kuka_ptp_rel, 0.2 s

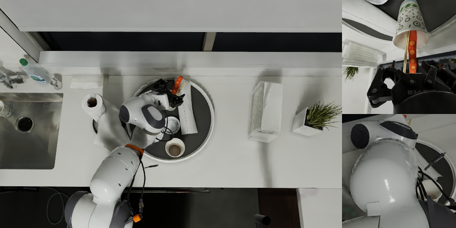R joints 2 42 -18 -83 -64 161 90, 841 -206 179, 60 -55 -58, 67 74 -1, 88. Camera 359 -236 1389, 28 4 -96, 12 -99 0

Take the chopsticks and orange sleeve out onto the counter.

PTP_REL {A1 -0.21, A2 0.51, A3 0.09, A4 0.59, A5 0.21, A6 0.03, A7 -0.21}
